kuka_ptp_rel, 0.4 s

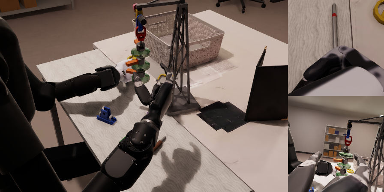R joints -14 -35 10 -15 48 5 9, 402 -143 252, 0 94 35, 99 -5 14, 71, tips 6 78 173, 7 165 178, -12 101 122, -23 102 121, -37 101 123. L joints -29 -2 -23 6 144 -5 -65, 479 209 5, -3 60 -80, 100 4 0, 9, tips 29 115 161, 30 150 165, 30 111 106, 50 114 101, 65 118 97. Camera 47 -779 683, 39 72 -58, 88 -48 -1

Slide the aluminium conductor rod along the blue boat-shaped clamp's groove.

R: GRIP(77.6)
L: PTP_REL {A1 -0.74, A2 0.03, A3 0.36, A4 -1.79, A5 -0.42, A6 -2.04, A7 -1.15}
L: GRIP(0.0)
